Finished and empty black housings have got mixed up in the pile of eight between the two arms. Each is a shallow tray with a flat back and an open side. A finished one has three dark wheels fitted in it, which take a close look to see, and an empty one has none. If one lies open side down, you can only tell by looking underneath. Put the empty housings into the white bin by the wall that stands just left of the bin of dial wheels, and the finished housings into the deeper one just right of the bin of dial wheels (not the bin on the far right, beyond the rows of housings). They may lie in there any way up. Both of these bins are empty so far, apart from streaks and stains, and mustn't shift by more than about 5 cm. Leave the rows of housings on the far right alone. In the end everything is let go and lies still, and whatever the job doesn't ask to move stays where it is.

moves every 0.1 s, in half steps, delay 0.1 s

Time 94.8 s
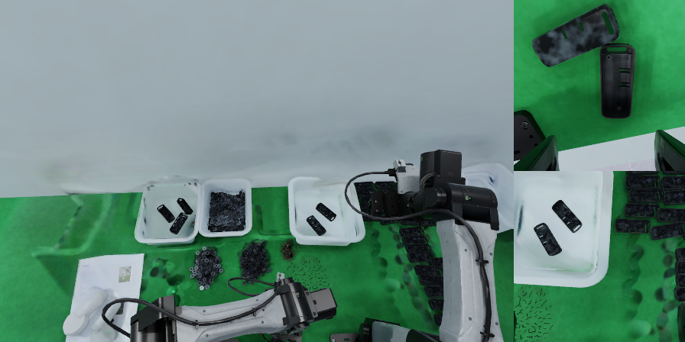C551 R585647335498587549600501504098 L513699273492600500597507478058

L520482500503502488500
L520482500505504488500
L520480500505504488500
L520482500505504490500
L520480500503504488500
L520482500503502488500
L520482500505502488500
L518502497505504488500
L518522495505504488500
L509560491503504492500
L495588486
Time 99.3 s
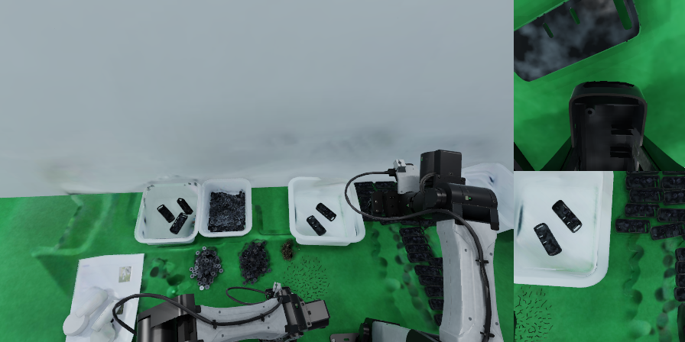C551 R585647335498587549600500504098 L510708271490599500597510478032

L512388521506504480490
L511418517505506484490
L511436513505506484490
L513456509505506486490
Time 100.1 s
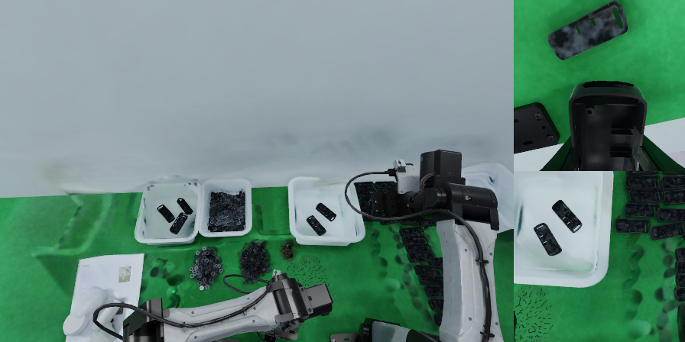C551 R585647335498587549600500504098 L510694274493600500597507478032

L512474505505504488490
L512476505505504488490
L514476505505504488490
L514476505505504488490
L514476505505504488490
L514476505505504488490
L514476505505504488490
L510480505505504490490
L504486502503504492490
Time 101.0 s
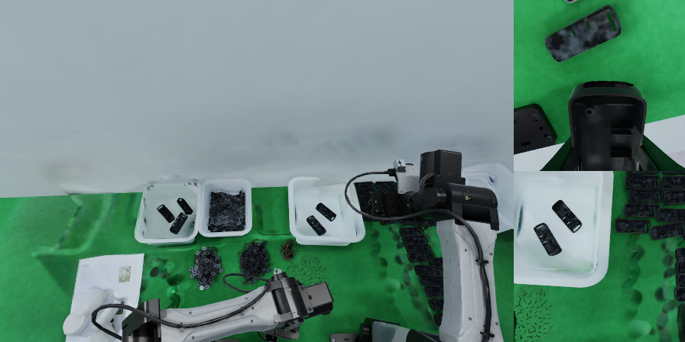C551 R585647335498587549600500504098 L511693274496600501597504478032

L502494500
hold
hold
hold
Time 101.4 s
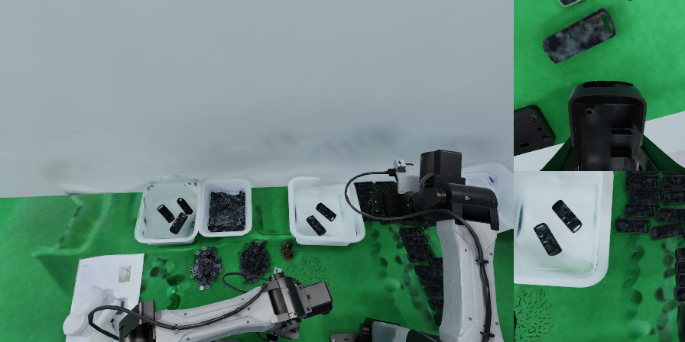C551 R585647335498587549600500504098 L511692274498600502597503476032

L487498513502496498490
L472498524502490500490
L432498551504478500490
L398502572506470502490
L369508586505464506490
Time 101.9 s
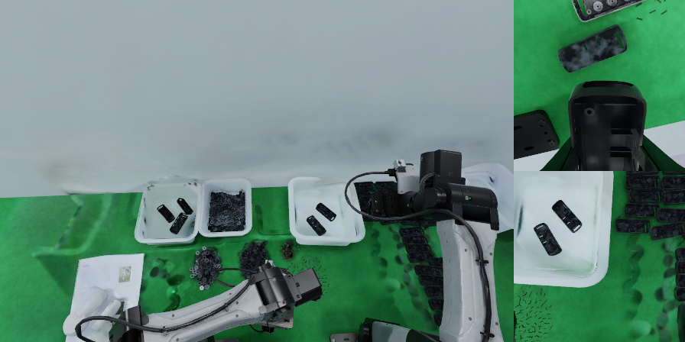C551 R585647335498587549600500504098 L506689280501600503599499487032

L360510591505466508490
L356514593505468510490
L356514591505472510490
L356516589503474510490
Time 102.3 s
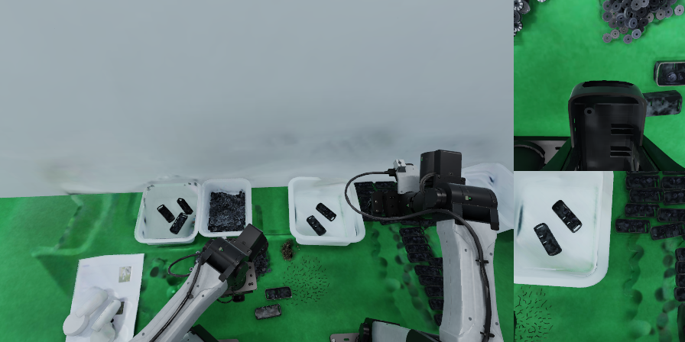C551 R585647335498587549600500504098 L481688300501600508598497521032

L362516591501476510490
L364514593499476508490
L367506602504474506490
L367502604506472504490
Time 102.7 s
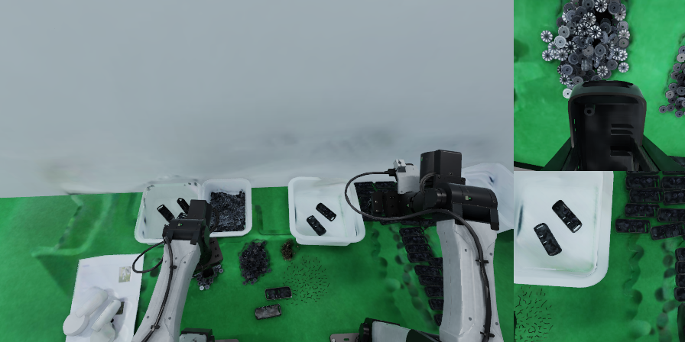C551 R585647335498587549600500504098 L460689313497600509591499541032

L369504602504468502490
L369508602504466500490
L369510602506462500490
L369516602504460498490
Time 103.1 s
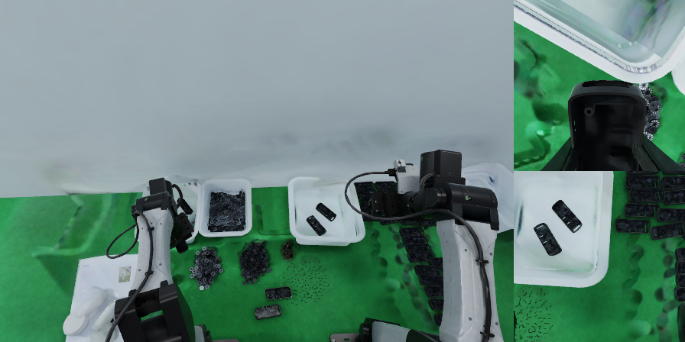C551 R585647335498587549600500504098 L438689331493599512581498559032

L371522602504458498490
L401562584493466493490
L431598565481474488490
L463614539479484486490
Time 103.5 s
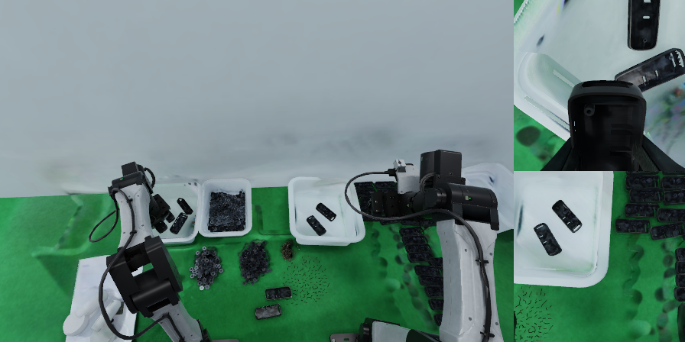C551 R585647335498587549600500504098 L418694347492599511569498573032

L480610522483488489490
L489576513491492493490
L493554511496492498490
L496536506498494498490
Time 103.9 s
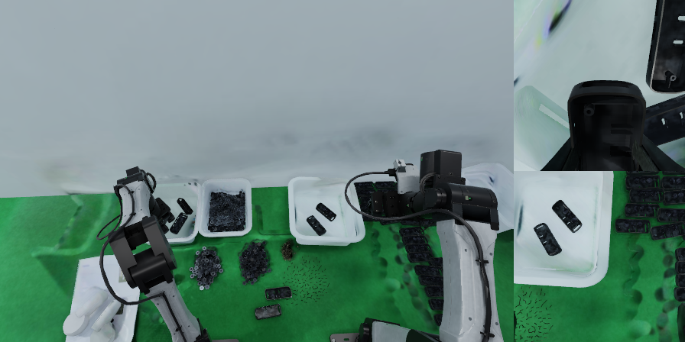C551 R585647335498587549600500504098 L414709351496600502566501575032

L498528500498494498490
L502528494494494496490
L502528494494494496490
L503528492494494496490
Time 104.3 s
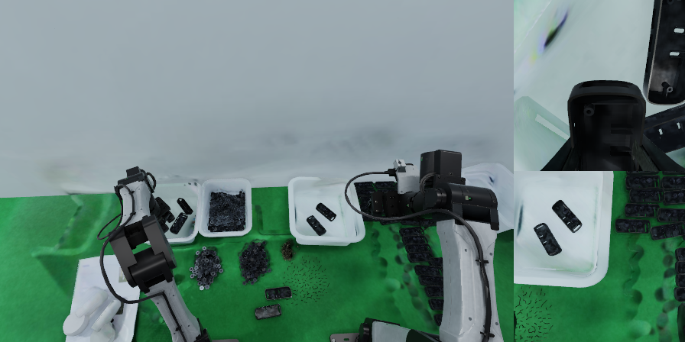C551 R585647335498587549600500504098 L414709352495600504566500575032

L503528492494494496490
L503528492494496496490
L503528492494496496490
L503528492494496496490
L503528492494496496490
L503528492494496496490
L503528492494496496490
L503522492494496496490
L502514494
L502508494
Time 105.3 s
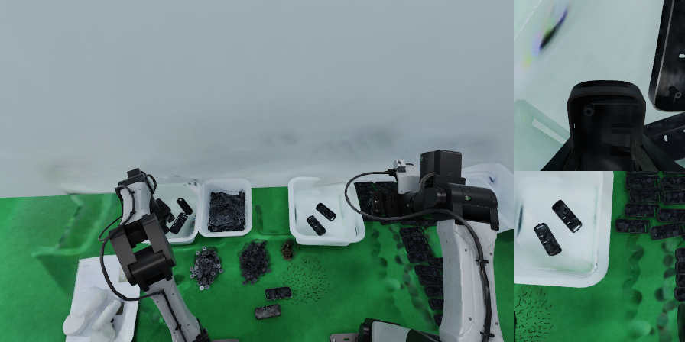C551 R585647335498587549600500504098 L414712352497600502565501576032

L502506496
L502506496
L502506496
L502506496
L502506496
L502506496
L502504496
L502504496
L500502496
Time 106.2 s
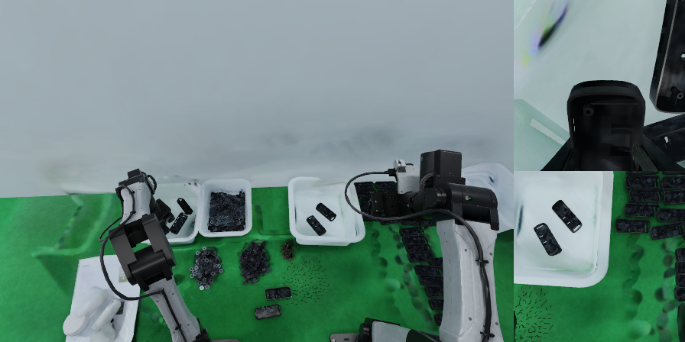C551 R585647335498587549600500504098 L414712352497600501564501577032

L500502496
hold
L500502498500500500520
L500500498500500500520
L500500500500500500517
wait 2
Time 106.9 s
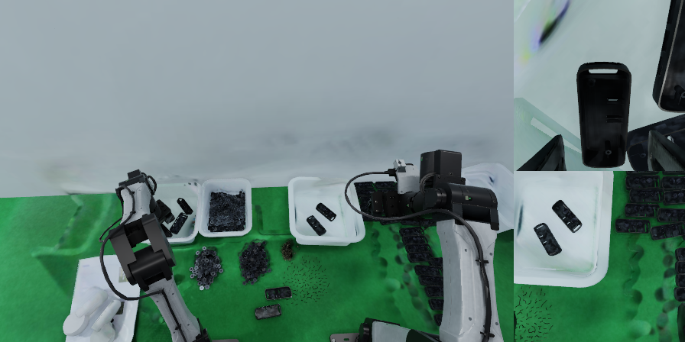C551 R585647335498587549600500504098 L414713351497600501564501577051

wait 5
L502478496504500502500
L505458492508500505500
L524414478515510509500
L541366465525518516500
L588370453521550518508
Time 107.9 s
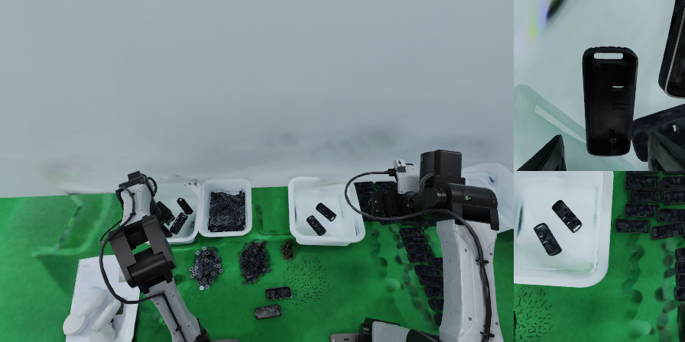C551 R585647335498587549600500504098 L416707347496600504564500577051

L631404442509578517509
L664458435491602513500
L666484427483610513500
L657486424485612515500
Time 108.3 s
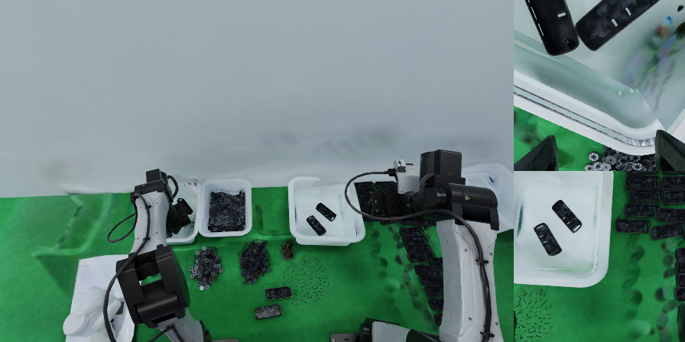C551 R585647335498587549600500504098 L437696339495600508587500549059

L652480426489612517500
L650480428489610517500
L648486428489610517500
L648492428489608515500
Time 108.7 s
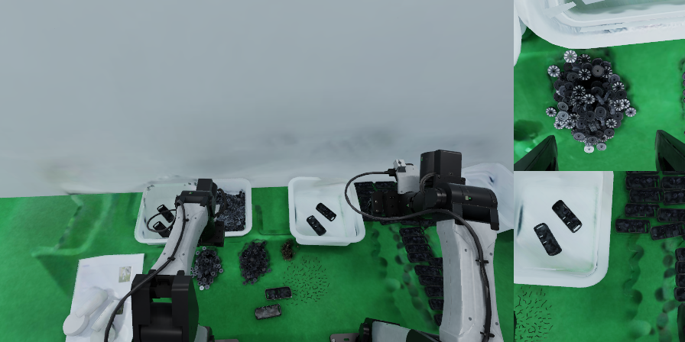C551 R585647335498587549600500504098 L469696326494600500598506483059

L646492426489606513500
L644494427489604513500
L646498429489604511500
L649500440489602511500
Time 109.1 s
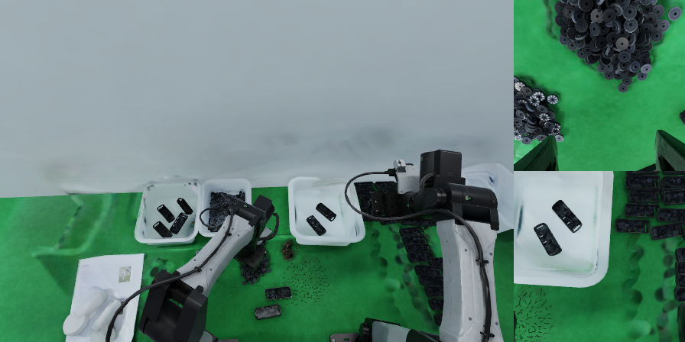C551 R585647335498587549600500504098 L495697312486599495572506431059

L653496446489600507500
L634492455492588503500
L615492461494578502500
L582488475496558500500
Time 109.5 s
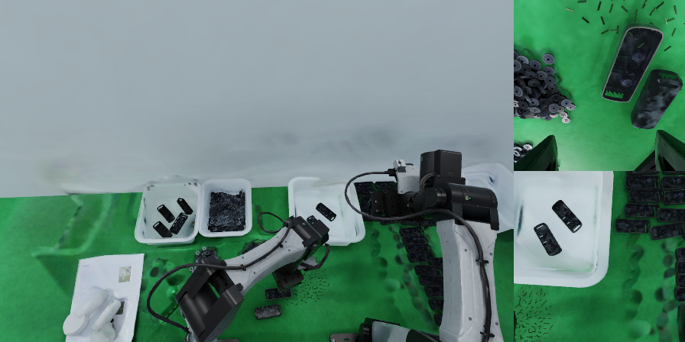C551 R585647335498587549600500504098 L518699303479598495532502405059

L560486483498544498500
L535484493500528498500
L522484498502518496500
L514486501502512496500
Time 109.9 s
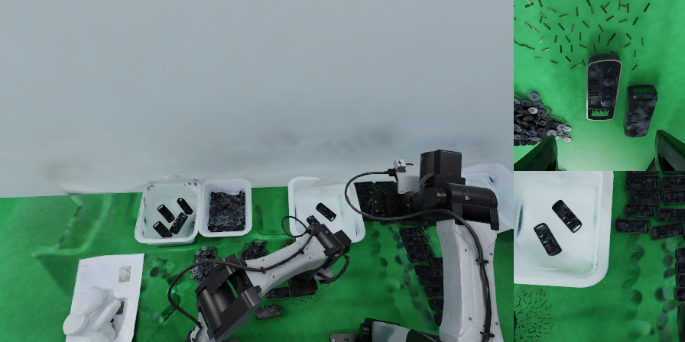C551 R585647335498587549600500504098 L524699301477597495518500402059

L512486501502510496500
L512486501504510496500
L512486501504508496500
L512486501504508496500
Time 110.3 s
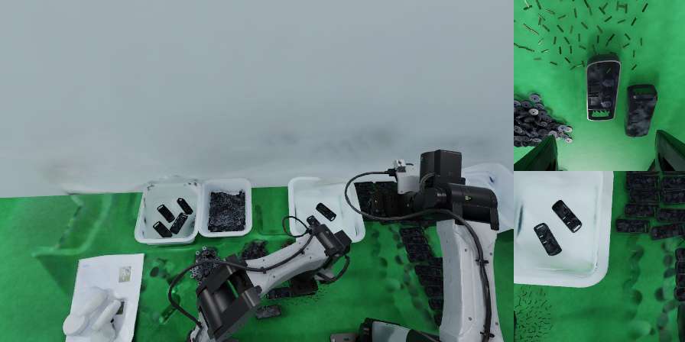C551 R585647335498587549600500504098 L524699301477597495517499402059

L512486501504508496500
L512486501504508496500
L512486501504508496500
L512486501504508496500
L512486501502508496500
L506490500502506498500
L502494500
L500496500
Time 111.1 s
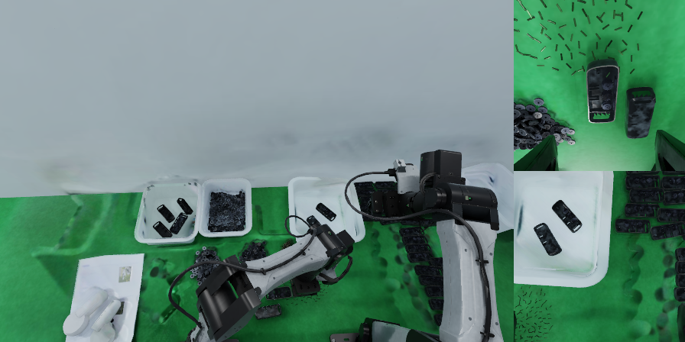C551 R585647335498587549600500504098 L526698301479598497515500401059

L500496500
L500494500
L500496500
L500496502
hold
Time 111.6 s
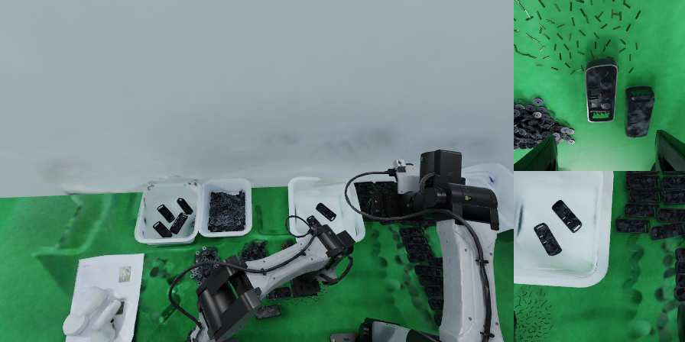C551 R585647335498587549600500504098 L526698300479598497514500401059

hold
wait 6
L494518500
L490536499500502498500
L476570494500504500500
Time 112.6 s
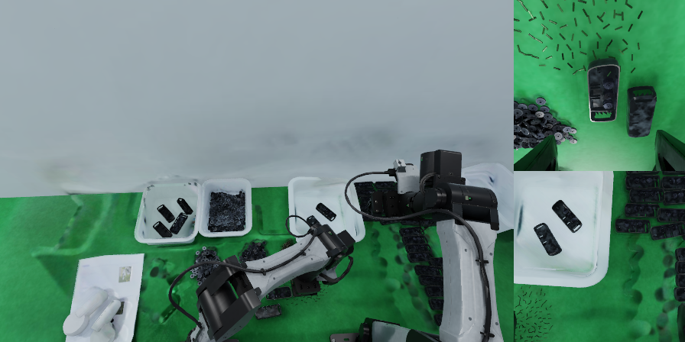C551 R585647335498587549600500504098 L526699301479598498513501401059

L461594489498504504500
L457590488
L461578491
L468558493
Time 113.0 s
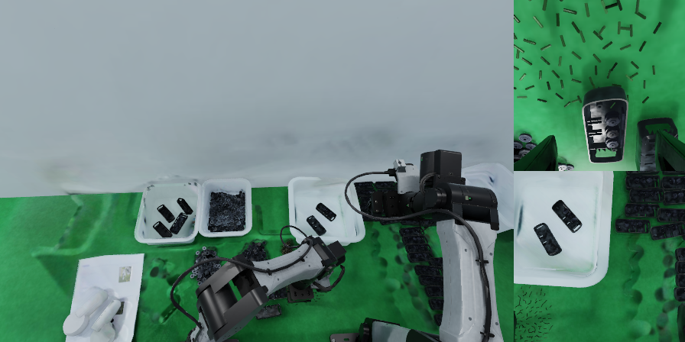C551 R585647335498587549600500504098 L524713300480598499510501401059

L468548493
L472532496
L474522496
L478516498
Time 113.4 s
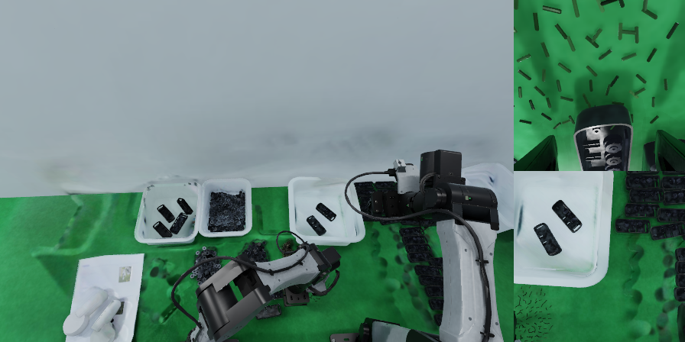C551 R585647335498587549600500504098 L522718299480598499509501400059

L480516498
L480516498
L484510497
L486510497
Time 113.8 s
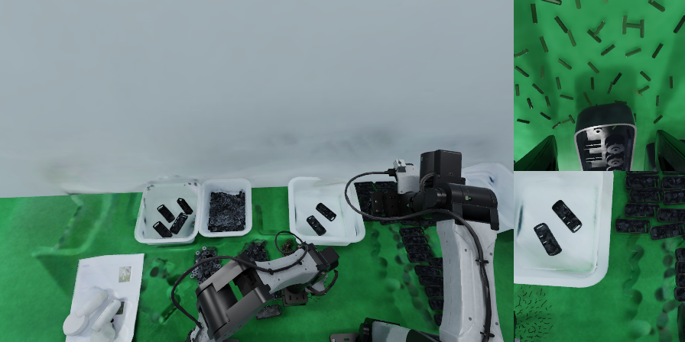C551 R585647335498587549600500504098 L521719300480598499510501400059

L486510497
L486510497
L486510497
L486510497
L490506499
L492504499
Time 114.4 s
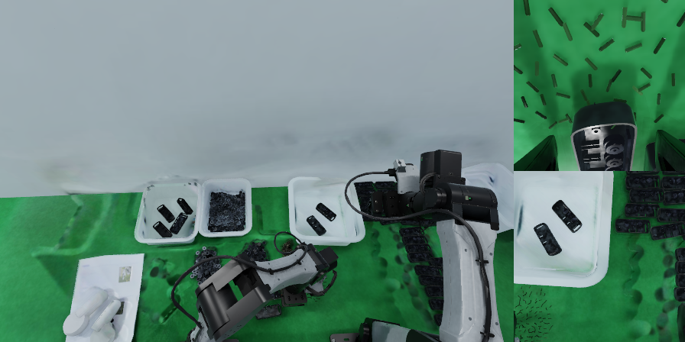C551 R585647335498587549600500504098 L520720299479598498510501401059

L494504500
L494504500
L494504500
L494504500
L494504500
L494504500
L496504498
L498502500
L498502500
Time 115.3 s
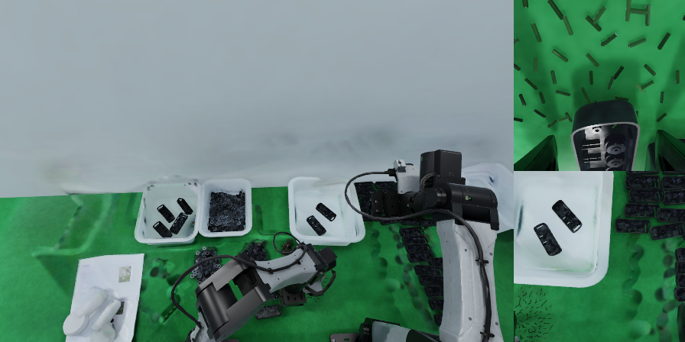C551 R585647335498587549600500504098 L520720299479598498511500401059

hold
L500502498500500500460
L500500498500500500460
L500500498500500500462
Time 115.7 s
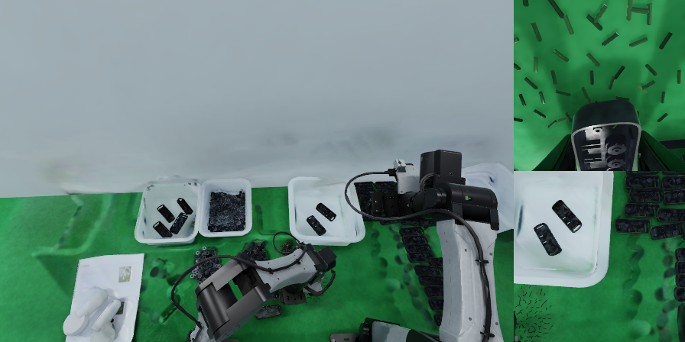C551 R585647335498587549600500504098 L520720299479598498511500401031

L500500498500500500469
L500500498500500500469
L500500500500500500469
L500490500
L502480500
L506454502
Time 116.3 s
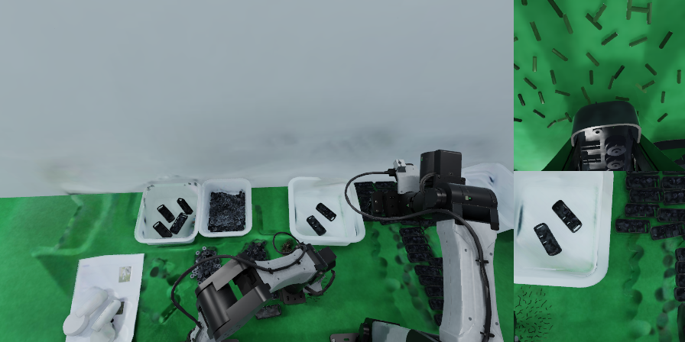C551 R585647335498587549600500504098 L519720299478598498511500401031

L512426505
L528392520505500490490
L537368533509500487490
L535372537509500485490
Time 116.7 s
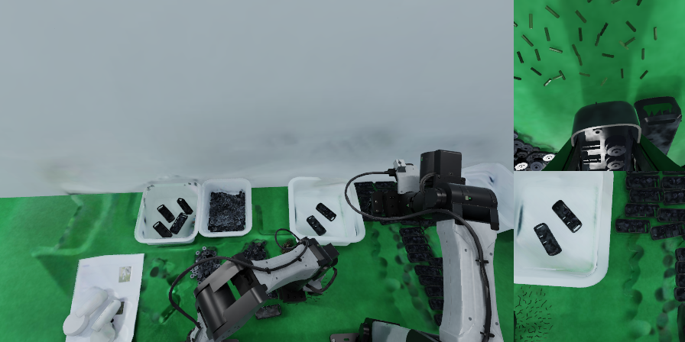C551 R585647335498587549600500504098 L518708299473596494511497401031

L531388537509502485490
L522418528507502489490
L518438522507502491490
L513460515505502492490
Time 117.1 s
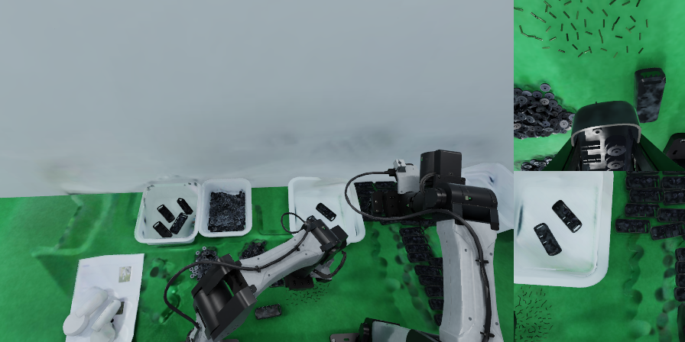C551 R585647335498587549600500504098 L522695303477597497511499401031

L511474511504500494490
L509480509502500494490
L509482509
L509482509
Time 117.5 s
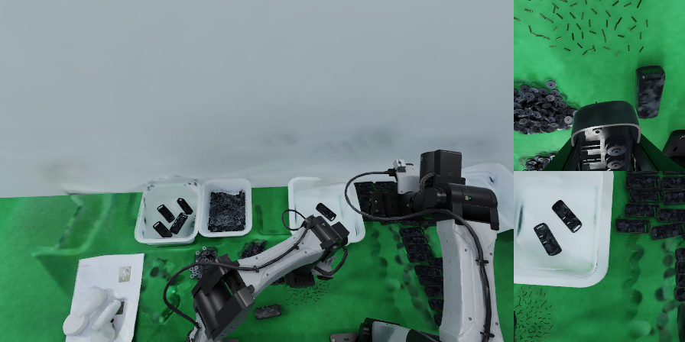C551 R585647335498587549600500504098 L522694303478597497511499401031

L509482507
L509484507
L509484507
L510484505
L510484505
L509484507
L510484505
L509484507
L509484507
L516476523507500491490
L523468542511502487490
L539450587520502476490
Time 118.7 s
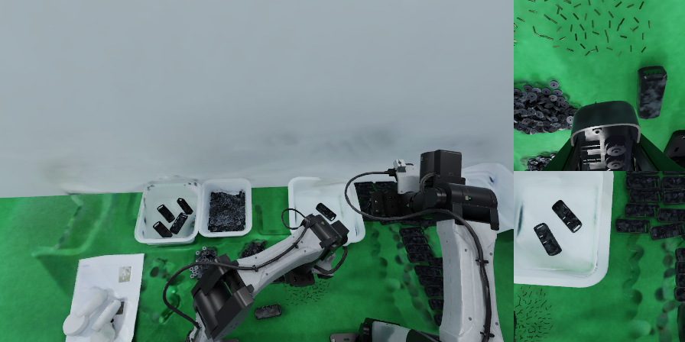C551 R585647335498587549600500504098 L522693305479598498511500401031

L552440625527504468490
L562438653533504465490
L563440660535506465490
L565452664535508463490
